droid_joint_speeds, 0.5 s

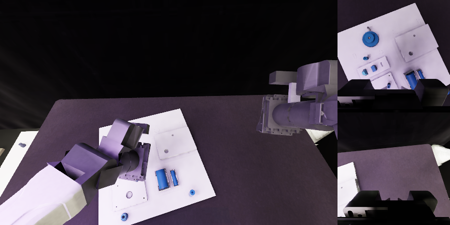R joints -10 89 80 -47 1 0, 362 -315 169, 56 -11 -82, -18 -98 1, 21. L joints -30 92 68 -44 -3 -17, 284 82 84, 36 -14 -92, -22 -97 6, 38. Camera 166 -20 565, 58 -2 -81, -7 -100 -3

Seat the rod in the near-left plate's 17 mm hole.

[0.00, 0.00, 0.00, 0.00, 0.00, 0.00, 0.72, -0.37, 0.08, 0.08, 0.03, 0.05, 0.26, 0.48]
